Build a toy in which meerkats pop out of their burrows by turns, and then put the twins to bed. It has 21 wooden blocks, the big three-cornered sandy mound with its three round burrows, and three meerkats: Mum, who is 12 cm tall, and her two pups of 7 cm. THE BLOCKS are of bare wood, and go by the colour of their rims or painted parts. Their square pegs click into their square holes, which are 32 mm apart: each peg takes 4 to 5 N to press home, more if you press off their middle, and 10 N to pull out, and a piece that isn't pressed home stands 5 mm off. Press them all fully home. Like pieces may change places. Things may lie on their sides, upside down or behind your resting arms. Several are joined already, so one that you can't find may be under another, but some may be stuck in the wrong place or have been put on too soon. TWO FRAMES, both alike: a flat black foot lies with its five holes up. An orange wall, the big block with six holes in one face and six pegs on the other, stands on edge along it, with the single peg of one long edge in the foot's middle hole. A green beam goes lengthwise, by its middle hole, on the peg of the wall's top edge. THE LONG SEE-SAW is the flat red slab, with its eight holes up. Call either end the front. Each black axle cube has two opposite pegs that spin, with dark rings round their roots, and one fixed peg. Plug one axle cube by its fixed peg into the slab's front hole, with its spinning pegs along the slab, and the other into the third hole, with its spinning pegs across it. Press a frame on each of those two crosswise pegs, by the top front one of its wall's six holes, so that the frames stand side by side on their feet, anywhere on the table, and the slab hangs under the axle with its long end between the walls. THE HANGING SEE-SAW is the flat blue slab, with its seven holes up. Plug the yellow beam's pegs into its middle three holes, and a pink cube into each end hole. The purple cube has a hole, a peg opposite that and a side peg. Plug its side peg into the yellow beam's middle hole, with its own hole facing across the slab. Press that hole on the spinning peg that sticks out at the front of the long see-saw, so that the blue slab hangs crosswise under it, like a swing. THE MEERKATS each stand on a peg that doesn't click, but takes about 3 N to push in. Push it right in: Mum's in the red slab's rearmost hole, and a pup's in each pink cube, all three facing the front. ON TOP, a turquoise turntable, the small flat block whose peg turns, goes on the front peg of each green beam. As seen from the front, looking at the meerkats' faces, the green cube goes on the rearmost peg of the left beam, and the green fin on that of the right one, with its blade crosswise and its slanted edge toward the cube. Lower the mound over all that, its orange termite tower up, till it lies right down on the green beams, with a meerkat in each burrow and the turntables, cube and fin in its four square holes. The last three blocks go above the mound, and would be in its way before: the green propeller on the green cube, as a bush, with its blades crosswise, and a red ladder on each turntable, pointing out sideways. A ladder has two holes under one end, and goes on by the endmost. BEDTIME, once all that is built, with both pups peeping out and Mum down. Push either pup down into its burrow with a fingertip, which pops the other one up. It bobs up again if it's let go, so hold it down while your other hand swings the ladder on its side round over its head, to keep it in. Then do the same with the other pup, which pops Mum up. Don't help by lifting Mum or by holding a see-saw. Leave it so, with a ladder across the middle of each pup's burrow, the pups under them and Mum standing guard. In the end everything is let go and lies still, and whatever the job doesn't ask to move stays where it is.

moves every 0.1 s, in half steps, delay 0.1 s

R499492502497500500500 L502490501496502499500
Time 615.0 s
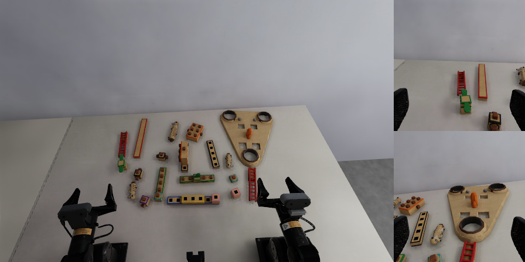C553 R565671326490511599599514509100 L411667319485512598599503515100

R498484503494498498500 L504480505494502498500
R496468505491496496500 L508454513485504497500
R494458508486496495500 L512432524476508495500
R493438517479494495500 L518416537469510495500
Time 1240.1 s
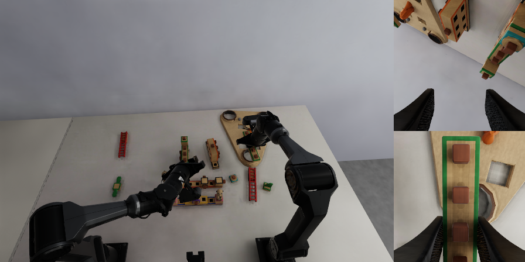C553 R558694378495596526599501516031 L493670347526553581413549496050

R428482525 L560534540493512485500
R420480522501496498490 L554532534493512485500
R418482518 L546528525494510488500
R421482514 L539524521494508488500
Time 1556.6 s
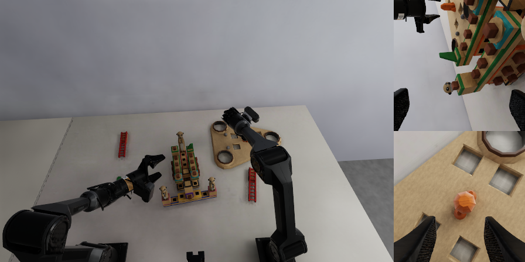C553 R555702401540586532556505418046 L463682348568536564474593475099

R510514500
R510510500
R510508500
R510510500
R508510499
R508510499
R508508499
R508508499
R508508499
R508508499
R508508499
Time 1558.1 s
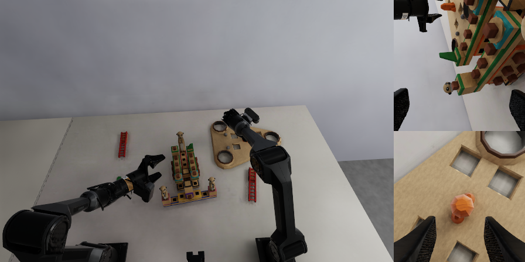C553 R557704401541585532556504417046 L463682348568536564474593475099

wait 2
R506510502498502499500
R508518503496502499500
R514528508492500497500
R517532510491500499500
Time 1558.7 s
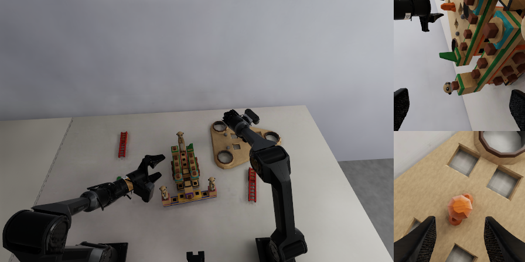C553 R558706402542585530556502417046 L463682348568536564474593475099

R511522508494500501500
R510520507
R506518509
R505520511
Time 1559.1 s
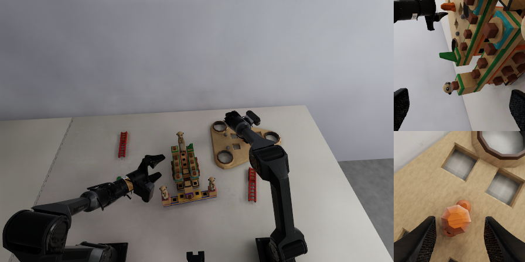C553 R561711403543586527555499417046 L463682348568536564474593475099

R503514510
R503512510
R503510510
R503510510
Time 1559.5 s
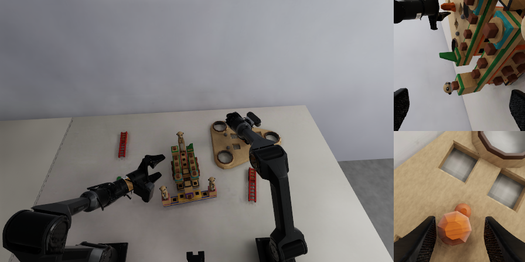C553 R562714403543586527555498417046 L463682348568536564474593475099

R503508507
R501506508
R503506510
R503504507
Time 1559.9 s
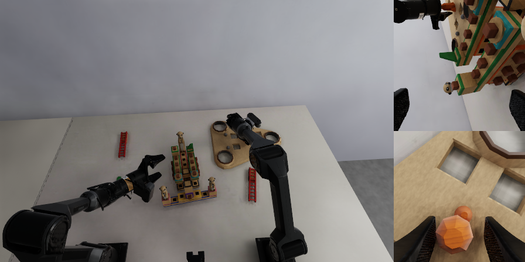C553 R562716404543586527555498417046 L463682348568536564474593475099

R503500507
R500496507
R499496504
R499496504
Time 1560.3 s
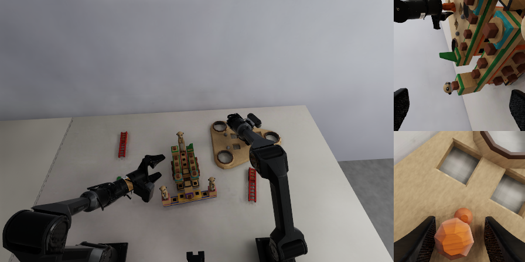C553 R563717404542587527555499417046 L463682348568536564474593475099

R498494506
R499496504
R499496504
R499496504
R499496504
R499496504
R499496504
R499496504
R498496503
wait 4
R498498499498498499500
R497496500
R497496500
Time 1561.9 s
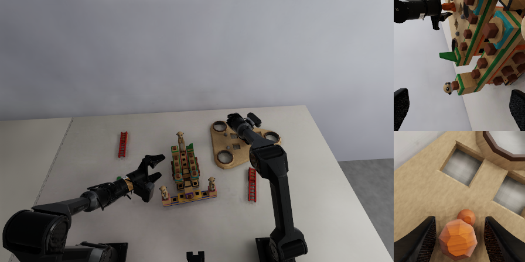C553 R563717405542586528555500417046 L463682348568536564474593475099

hold
hold
hold
hold
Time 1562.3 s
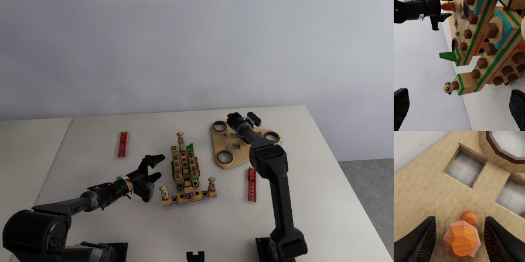C553 R563716406542586528556500417047 L463682348568536564474593475099

hold
hold
hold
hold
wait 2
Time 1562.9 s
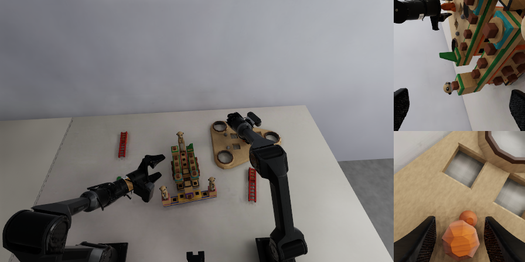C553 R563716405542586528556499417047 L463682348568536564474593475099

hold
R498500499502500501460
R498500499502500501460
R498500499500500500469
R498500499502500501474
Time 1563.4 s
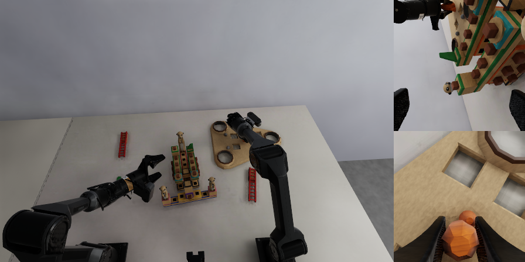C553 R563716405542586528556499417028 L463682348568536564474593475099

R500500500502500501474
R498500499500500500474
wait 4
R500490500502500501490 L485486514503494502500
R500480500 L471472526506488502500
R500458500504500501490 L448450541509478504500
R500434500507500500490 L435432552514472505500
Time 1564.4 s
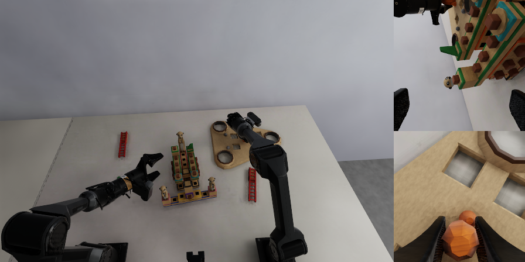C553 R563716405542586528556499417028 L461681349566536566474593475099

R483398513513492502490 L424420551515468506500
R469370527519484504490 L418416549515466506500
R448362539523476506490 L412412540515464506500
R433360545524470508490 L411408535516464504500
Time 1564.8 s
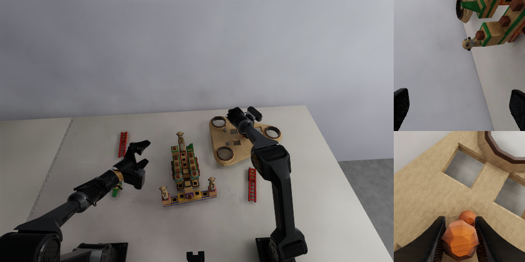C553 R561707406541586531558501419028 L450670357553532579476594478099

R427368544523466506490 L408406525516462504500
R426372538523464506490 L407404520518462503500
R426378531521464505490 L407402510518462503500
R428378525521464505490 L409400503518462503500
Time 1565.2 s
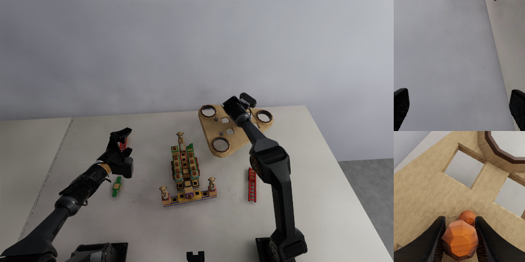C553 R549687412530583546573512432028 L434655363532524592479596482099

R425388515519462504490 L413402494519464501500
R423396504518460503490 L415404488519464501500
R421414493514460501490 L430418484514470501500
R420424484512460501490 L441430482513474499500
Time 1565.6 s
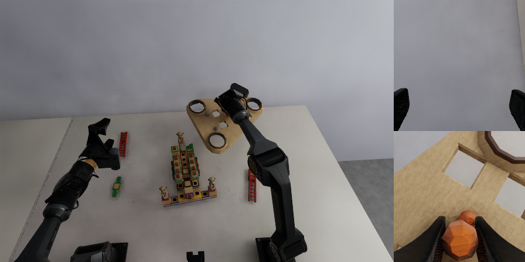C553 R537675414518581556585516449028 L420641362513516598481597487099

R420438477508460499490 L462452488510484500500
R421450473507460497490 L479472492506490502500
R424460465505460496490 L491480496504496501500
R426470462502460497490 L494482495
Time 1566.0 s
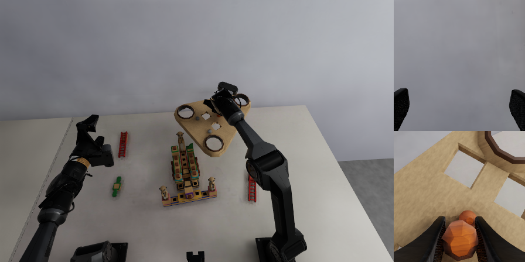C553 R525670408508581557594513468028 L415636361506512599483598489099

R428474460504460498490 L495482496
R426472459506460499490 L495482496
R427472457506460499490 L495482496
R425470456507460500490 L498482496
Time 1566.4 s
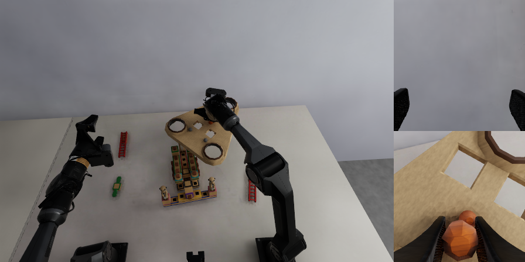C553 R514671400500584554599508488028 L414636361505512599483598489099

R429470454507460500490 L498482496
R431470453507460500490 L498482496
R432472451507460500490 L506470505502496494500
R433472449506460502490 L513458512501492486500
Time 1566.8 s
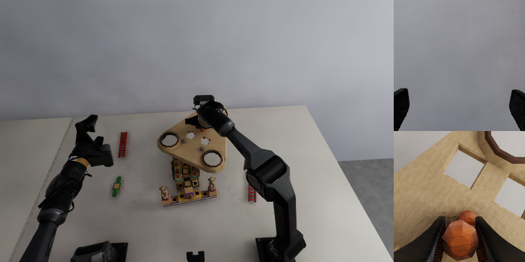C553 R504672390492586550599504510028 L414635361505512599483598489099

R435472446508460503490 L529450518496490475500
R436474444508460503490 L538452522490488466500
R438474443508460503490 L550464519484490461500
R439474441508460503490 L559476513478492459500
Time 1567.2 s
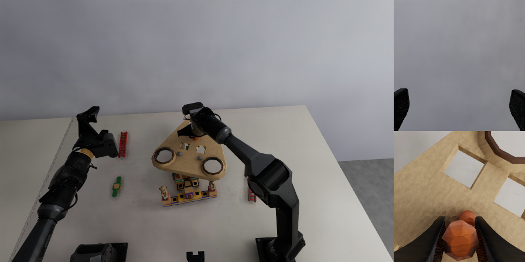C553 R496673379484588545595501531028 L420628364503514599496599486099

R443474439506460505490 L568488502472496460500
R444474438508460506490 L576494493471500462500
R449476441508462506490 L580504484469502468500
R452478443508464506490 L581512477468504469500
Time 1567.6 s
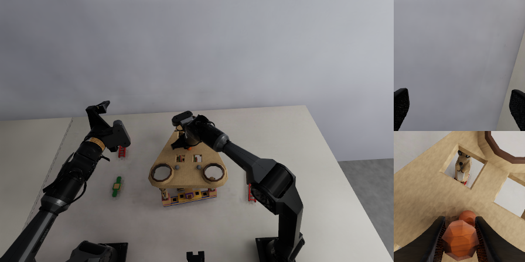C553 R489674368477590538586500551028 L433625365507527596518594472099

R462476463509474509490 L558512480474502479500
R474484481509484509490 L555518475475504480500
R479492495509492511490 L561522470474504481500
R483494500509494511490 L558520470476504482500
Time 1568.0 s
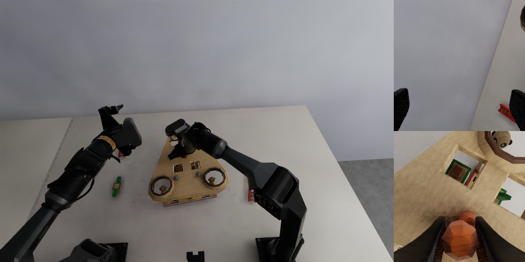C553 R485676360474590534578499563028 L444628361513540591528586458099

R484486506509496511490 L559524466474504484500
R484476506509498511490 L560530462473504486500
R484468508509498511490 L558532460473502486500
R484468508509498511490 L554536455472500487500
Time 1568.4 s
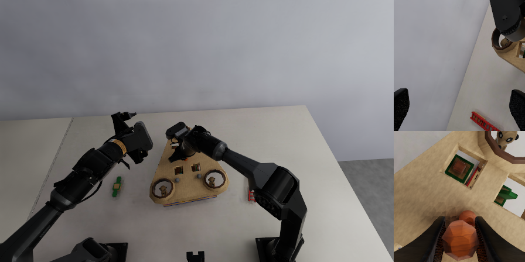C553 R485679359473590534577499564028 L454633355520551584533577445099

R486468509509498511490 L555538451474500489500
R486468509509498511490 L541528460480500490500
R486468509509500511490 L538530458479498492500
R487468508509500511490 L541536450476498492500
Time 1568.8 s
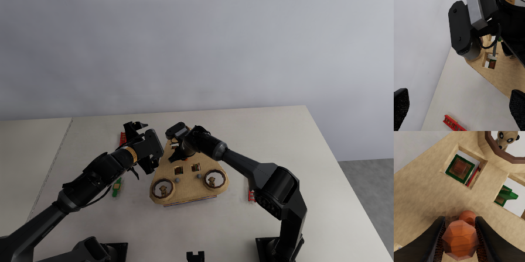C553 R485679359473590534577499564028 L463639348524560576537567435099

R486468509509500511490 L535532454479498495500
R486468509509500511490 L533534450478498496500
R486468509509500511490 L530534448477496498500
R486468509509500511490 L529536447478496499500
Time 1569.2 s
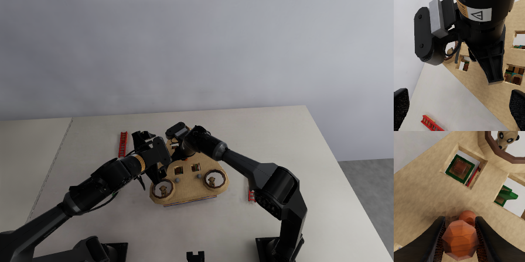C553 R485679359473590534577499564028 L469644340526568569539558428099

R486468509509500511490 L520526462483496500500
R488474506507500510490 L513520468487496501500
R492482504505500506490 L509518470489498502500
R496492502 L509514470489498502500
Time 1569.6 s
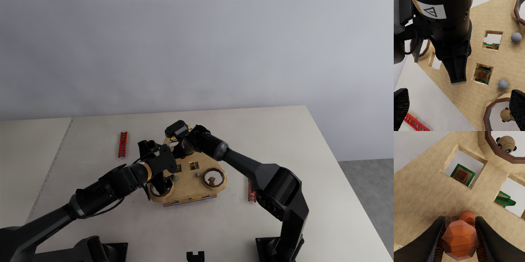C553 R483676360470588537577500564028 L473649334526574563540551424099

L506514475490498503500
L505514479492496504500
L504510481493496503500
L504508484493498503500
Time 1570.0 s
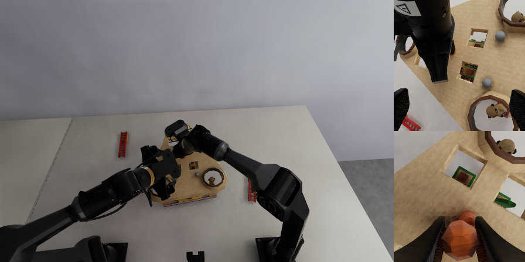C553 R483675360469588537577500564028 L475651330525576559540548422099

L503506485
L503506485496498502500
L503504490
L499502494
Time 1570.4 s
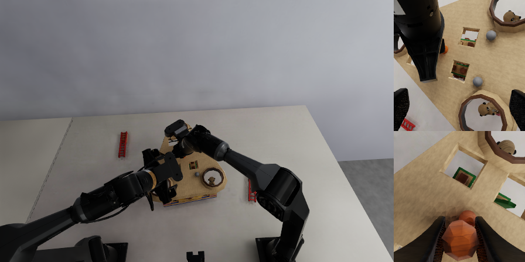C553 R483675360469587537577500564028 L476652327525578557540545421099

hold
hold
hold
hold
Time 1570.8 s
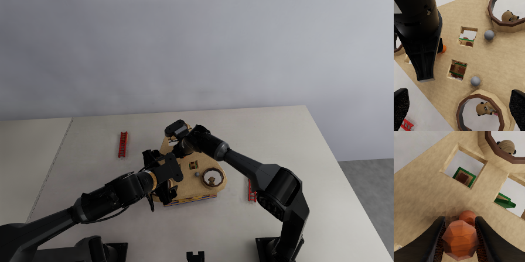C553 R483675360469587537577500564028 L476652327525578557541545420099

hold
hold
hold
hold
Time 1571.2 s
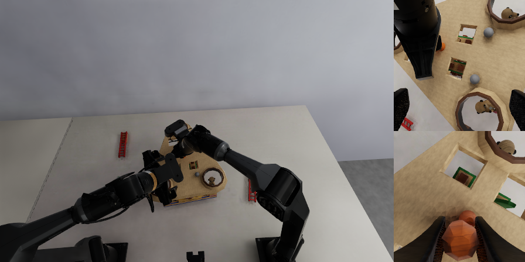C553 R483675360469587537577500564028 L476653326524579557541545420099

L502502494497500500500
L504506488
L504508484494498501500
L506510482494498501500
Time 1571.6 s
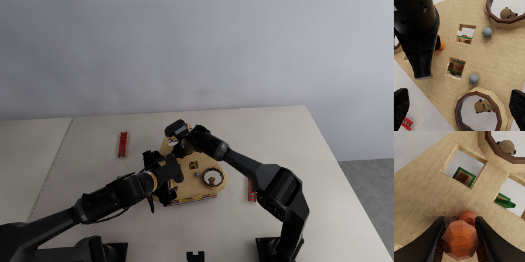C553 R483675360469587537577500564028 L476653325523579556541544420099

L503510482494498501500
L503508482
L503508485494498501500
L500508490
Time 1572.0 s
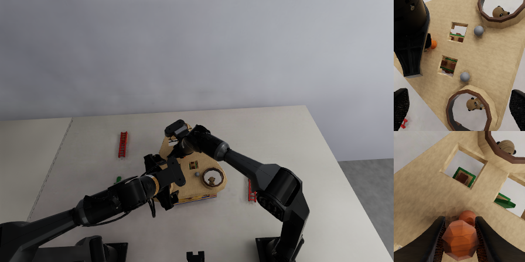C553 R483675360469587537577500564028 L477654323523581554541543419099

L498506496
L500502497
hold
L501502496
L501502498
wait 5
R502506497502500501490
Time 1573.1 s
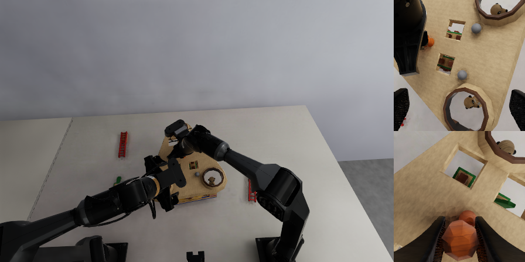C553 R483675360469587537577500564028 L477654322522582554541542419099

R502514494504500501490
R501520496
R498522499
R497522500
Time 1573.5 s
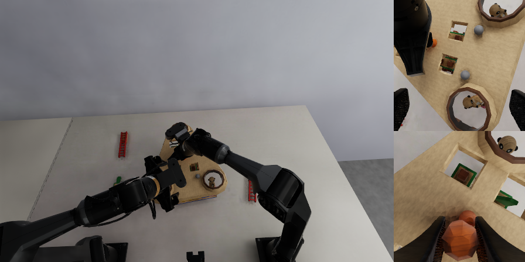C553 R483677359469587539577499564028 L477655322522582553541542419099

R499520502
R499514502
R499512502
R499514502
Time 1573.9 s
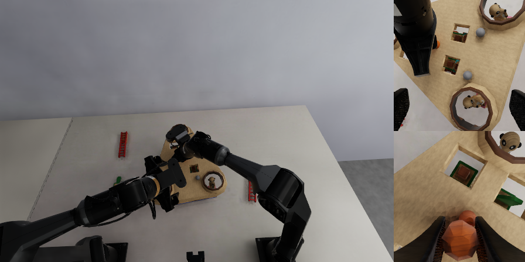C553 R483680359468586539577499564028 L477655322522582553541542419099

R499516502
R500518500
R500518500
R499518502
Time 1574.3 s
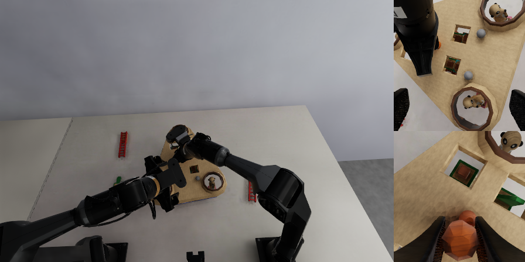C553 R483681359468586540577499564028 L477655322522582553541542419099

R499514502
R499512502
R499512502
R500512500
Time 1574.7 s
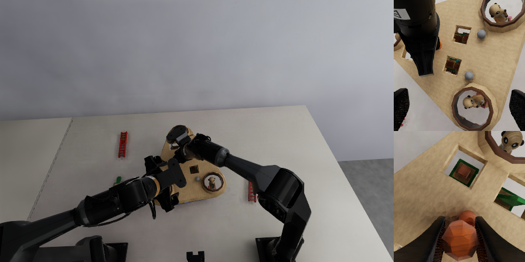C553 R483682359468586540577499564028 L477655322522582553541542419099

R500512500
R500512500
R499510502
R499510502
R499510502
R499510502
R499510502
R499508502
R500506500
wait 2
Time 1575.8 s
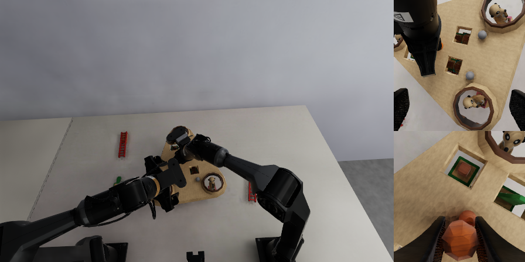C553 R483683359468586539577499564028 L477655322522582553541542419099

hold
R499508502
R500516503
R500516503
R502518501
R502516501
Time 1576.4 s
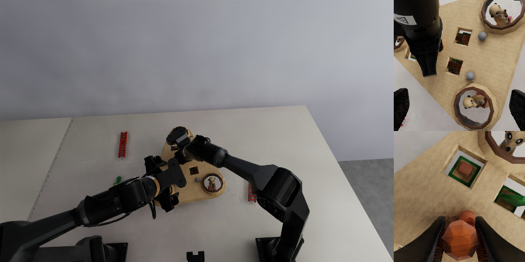C553 R483685360468586539576499564028 L477655322522582553541542419099

R502516501
R502516501
R502516501
R502516501
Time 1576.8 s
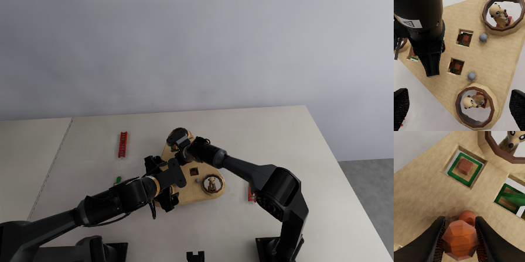C553 R483687360468586539576499564028 L477655322522582553541542419099

R502512501
R503508502
R502504501
R503504500
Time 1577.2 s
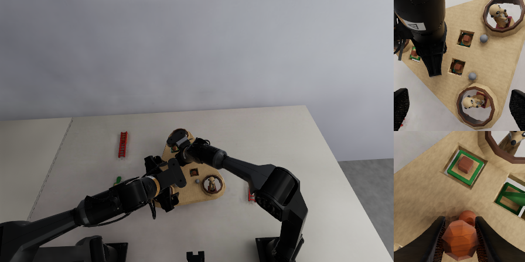C553 R483689360468586539577499564028 L477655322522582553541542419099

R503504500
R503502500
R502502501
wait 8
R502502501497500500490
R502506501
R502508501
R502510501
R502510501
